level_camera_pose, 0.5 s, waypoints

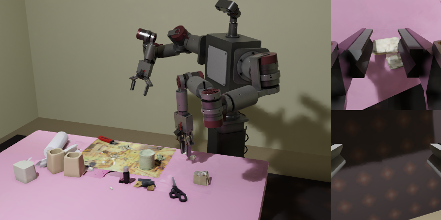R -168 725 2285, -28 95 -11, -86 -20 47, 82. L 95 807 1641, 8 99 8, -63 -1 78, 27. Camera 869, 0 34 94, 100 0 0
R458681821472595489414480547082 L524702660508599508437499578027

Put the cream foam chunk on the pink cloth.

L524708660508599508437499578020
